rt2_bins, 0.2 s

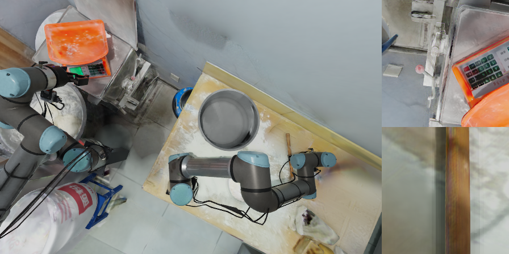R 403 -886 29, 0 0 -100, -39 92 0, 21. L 371 328 412, 46 0 -89, 3 100 2, 87. Camera 213 -137 1252, 12 -6 -99, 33 -94 10

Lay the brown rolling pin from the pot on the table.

0 128 128 127 128 128 128 255 128 128 128 128 128 128 0
